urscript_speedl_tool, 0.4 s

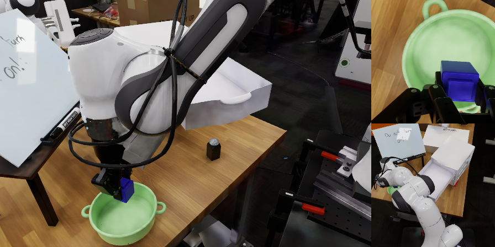R -143 470 414, 1 100 -2, -35 -1 -94, 37. Camera 599, 0 57 82, 100 0 0

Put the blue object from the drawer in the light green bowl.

speedl(in_tool([-0.001, 0.000, 0.002, 0.00, 0.00, 0.00]), a=5)
rq_move(255)
